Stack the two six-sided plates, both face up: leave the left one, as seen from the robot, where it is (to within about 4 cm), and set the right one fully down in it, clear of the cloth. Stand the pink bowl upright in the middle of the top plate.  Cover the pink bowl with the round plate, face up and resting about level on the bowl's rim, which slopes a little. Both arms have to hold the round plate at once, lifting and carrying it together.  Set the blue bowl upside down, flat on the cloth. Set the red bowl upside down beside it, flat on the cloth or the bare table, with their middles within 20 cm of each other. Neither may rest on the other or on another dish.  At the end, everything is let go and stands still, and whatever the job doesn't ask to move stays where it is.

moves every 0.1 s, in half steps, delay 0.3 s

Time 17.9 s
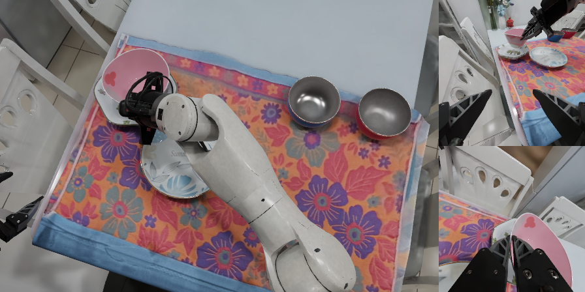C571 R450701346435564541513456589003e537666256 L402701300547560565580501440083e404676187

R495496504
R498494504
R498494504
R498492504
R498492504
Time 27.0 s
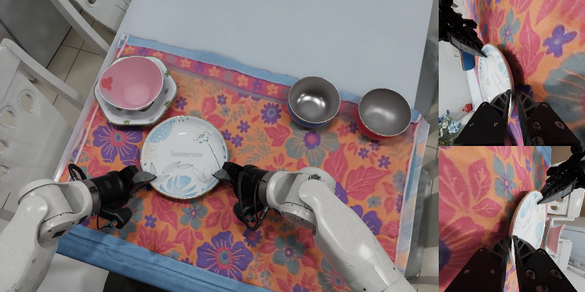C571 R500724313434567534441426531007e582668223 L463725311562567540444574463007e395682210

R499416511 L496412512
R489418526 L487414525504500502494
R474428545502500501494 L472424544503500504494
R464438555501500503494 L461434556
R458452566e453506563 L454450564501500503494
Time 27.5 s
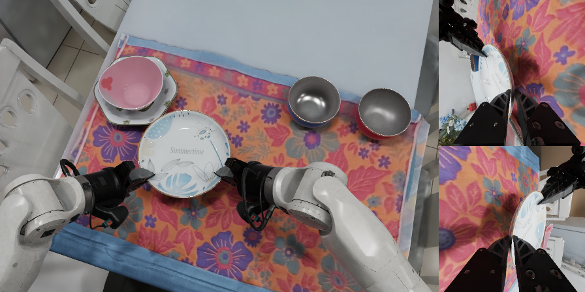C571 R500709311434567533441426532007e585664224 L464709310562568539444573462007e392680213

R453462570501500503494e444506566 L450462568
R450472573500502504494 L446472571499500502494
R450478576 L446478571
R450486576498500504494 L445486573499500502494
R450492576 L448492572
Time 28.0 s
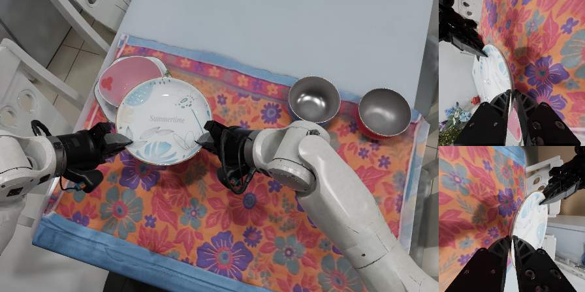C571 R491698324433567532441425532007e577664237 L454697323561570539442572462007e386676227

R451498574498502504494 L446498571499498502494
R452502572 L447502569
R457506563 L454506561499500502494
R464508555499500502494 L460508553e498476542
R477506538 L474506536
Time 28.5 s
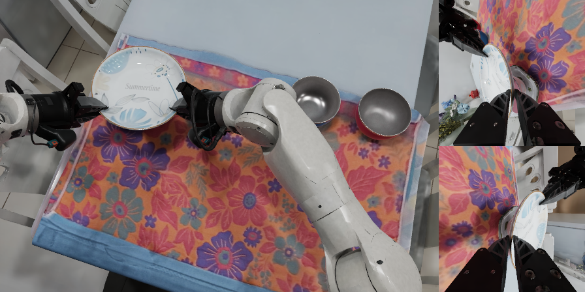C571 R476697344431565531444425534007e558660254 L439694343559571538440570461007e383669243

R489502526 L484504521
R495498513 L493500510
R501496507 L498496504
R503494504 L499496502
R503494504 L499496502
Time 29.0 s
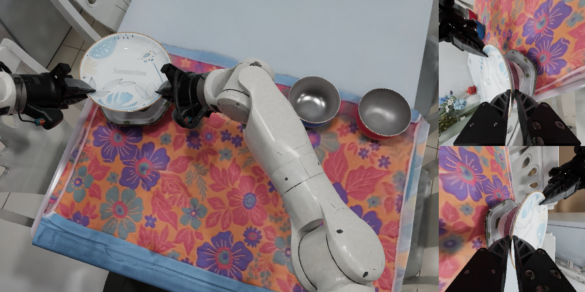C571 R468699354430565530444424534006e545655262 L431697353558572537440569460007e383666251

R503494504 L499496502
R503494504 L499496502
R503494504 L499496502
R503494504 L500496500
R503496504
R503496504
R503498504
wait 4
R504506502 L502508501498500499494
R505514503 L502516501
R505524503498502499494 L503528499
R504530500 L503534499498500499494
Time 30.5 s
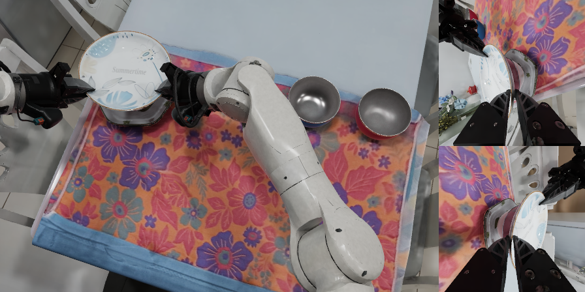C571 R468699354430565530444424534006e545655262 L431696353559572537440570461007e383666251

R503524499 L501526498e494494499
R501516498 L499518497e488486498
R500508500 L496508498
R500506500 L498506499
L498504499
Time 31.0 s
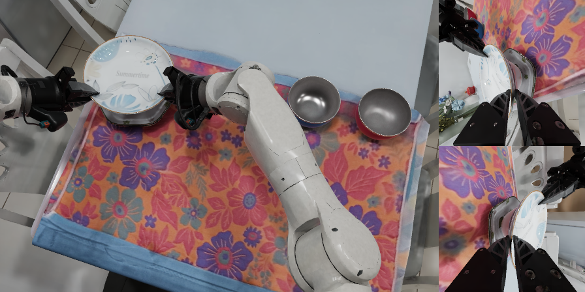C571 R469703355431565530444424535007e544656262 L432701353560571537441570460007e384666251

hold
hold
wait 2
R502502501499500497518 L500502500497500501518
R503500499499500497518 L500502500497500501518
R505494496500498500513 L494496499500500500512
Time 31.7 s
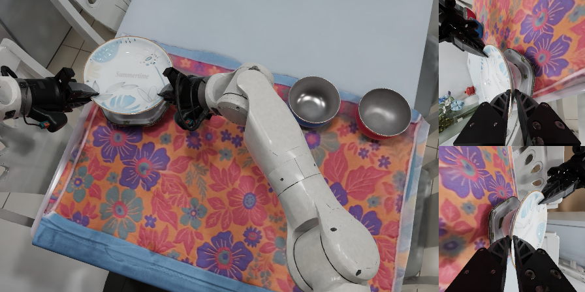C571 R469704355430565530445424535007e543656262 L432702353560571537441570460007e383666251

R504490493 L492494494
R511482488 L485482490e474472489
R517474482 L481474485e467464485
R535464478497502496500 L470468479
R545458474497506494500 L468462476
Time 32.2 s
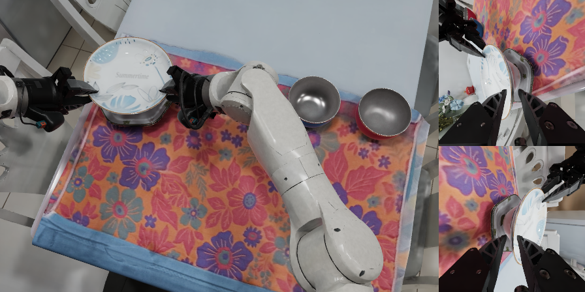C571 R472703355431566531444425535023e546656261 L430700352560571536441570460023e381664250

R565454471494512486500 L469464481
R581458466492518477500 L475472482
R594462469491520475500 L486486488
R602470471489522474500 L494496494
R609480474489524474500 Le493486496
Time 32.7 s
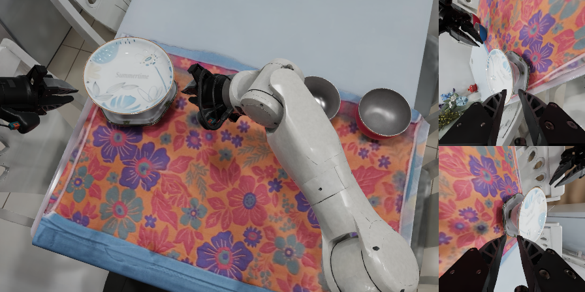C571 R487695350441574533441433545023e558655257 L423691348560571536441570460023e374655246

R608484476489522474500 Le492484498
R610494477490522472500 L501504498
R612500478490524472500 L504504497
R613510479487524473500
R613516483486524472500
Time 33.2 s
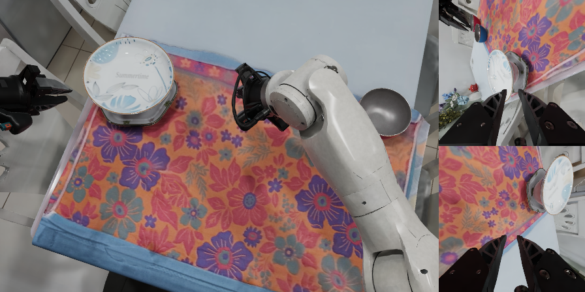C571 R517690343470589535440454566023e571650252 L421689347560572536441570460023e372652244

R608528485487526470500e519462499
R601534489488526471500e515460501 Le494486499
R582540494489520474500 Le492484498
R561544496489518478500
R531538496491512486500
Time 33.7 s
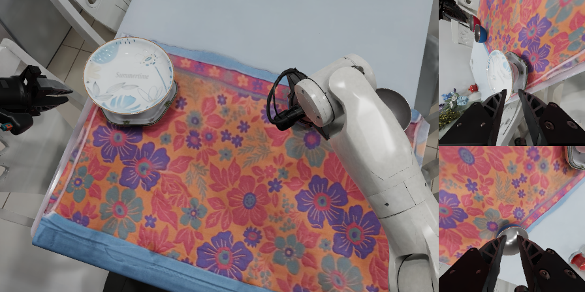C571 R545693340499596529449475582023e577644250 L421689347560572536441570460023e372652244

R514526499495506493500e493480512
R503514499e498480508
hold
R496500498
R495502497
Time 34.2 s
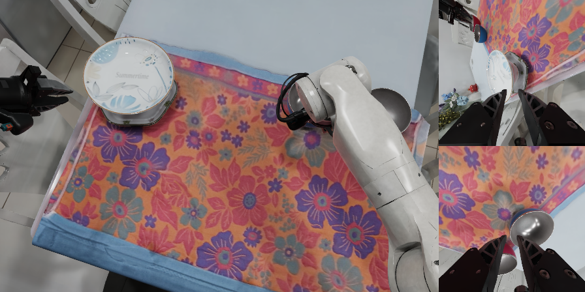C571 R559703339519596521459488591023e576640253 L421690347560572536441570460023e371650244

R495502497
R495502497
R495502497
R495502497
R495500497
R496500498
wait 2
R501514503499500502506
R504526505499500502506
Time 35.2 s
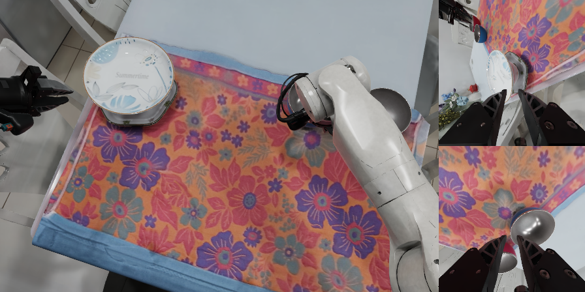C571 R560703339520596521459489590023e576639253 L422690347560572536441570460023e371650244

R511546506
R514556508e490506506
R512558507e489504508
R516548508
R511532506
R508524502
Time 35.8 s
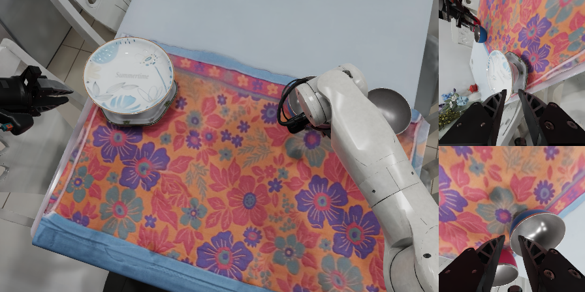C571 R561712341518596520459489590029e574641254 L422690347560572536441570460023e371650244

R504512502
R501506498
R502502501
hold
R502500501501500498471 L504490497497494494540
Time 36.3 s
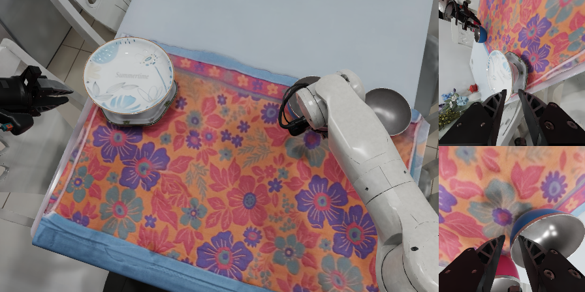C571 R562718342519596520459489590029e572643255 L422690347560572536441570460023e371650244

R502500501501500498471 L508478493494490486540
R500500500500498500485 L533462481484480471540
L555454473473472458526
L583464463465472454513
R500498500 L603472460460470451500
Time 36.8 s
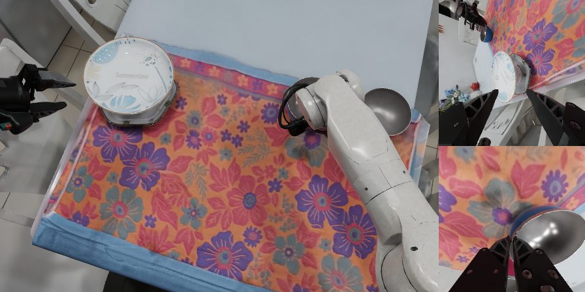C571 R563718342519596520459489590003e572643255 L424686346564568537450573453063e371650243

R496482498506498501497e517482493 L616484458456472451500
R494468499511498501497e529478484 L618490461453472452500
R487448500527492501497 L622496463449476455500
R475438496542486502497 L621498465448480456500
R456442485550482504497 L619500468447484458500
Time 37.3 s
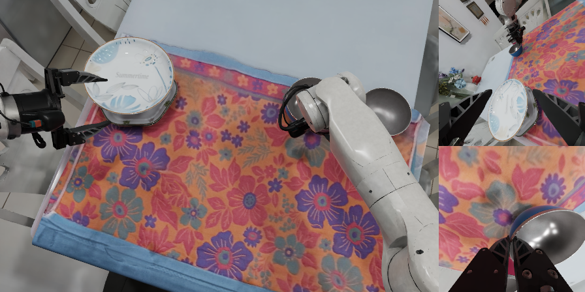C571 R562716341518596523458487590003e575642252 L448679337579549537501559419082e374658238

R441450480554480504497 L619504468447488460500
R427464470556478505497 L606504475446492464500
R423476466555478507497 L596504481449494468500e578566515
R421490462552480505497 L567504493462496477500e567550511
R422496463552480505497 L547504498474500484500
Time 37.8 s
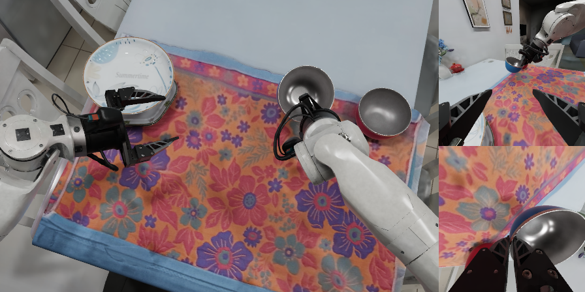C571 R554701340511577563448450570003e590641236 L479680328589533530531504405082e385673239

R426504465554480506497e496556457 L520502504489498492500
R436508468554482506497e486564463 L508500502
R443512472547484505497
R452514479544486503497
R467512485530490503497
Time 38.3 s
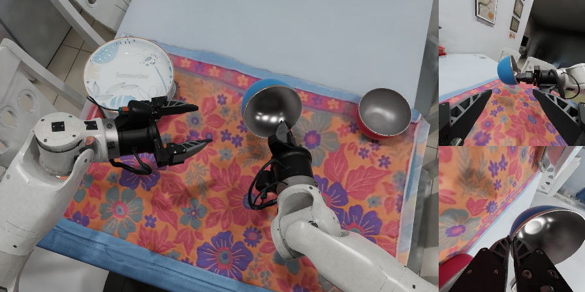C571 R534696333494532594442422523003e593651223 L493681326593526525531475408082e397682242

R482512491518494501497e480540482
R494502499512498499497e488526484
R502506501
hold
R502496501
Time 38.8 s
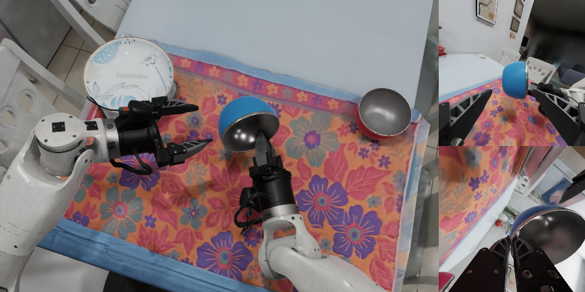C571 R524697329483502598443418492003e588663219 L493681326593526525531475408082e397682242

R502496501
R502496501
R502496501
R502496501
hold
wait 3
